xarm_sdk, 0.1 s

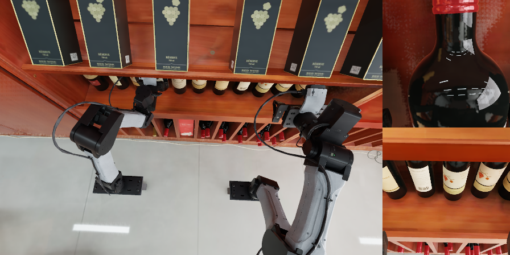R 277 -338 305, 84 3 -55, 3 -100 -1, 98. L 493 167 168, 100 -2 2, -2 -100 0, 90. Camera -10 -14 837, 33 0 -94, 5 -100 1
right.set_servo_cartesian([277.3, -338.4, 304.6, -178.9, -56.8, 0.8])
right.set_gripper_position(850)
left.set_servo_cartesian([492.6, 166.5, 168.0, -1.6, -88.9, -179.5])
left.set_gripper_position(781)

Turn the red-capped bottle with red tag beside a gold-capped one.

right.set_servo_cartesian([277.3, -338.4, 304.8, -178.9, -56.9, 0.8])
left.set_servo_cartesian([446.4, 166.9, 158.8, -176.2, -89.6, -5.1])
left.set_gripper_position(787)
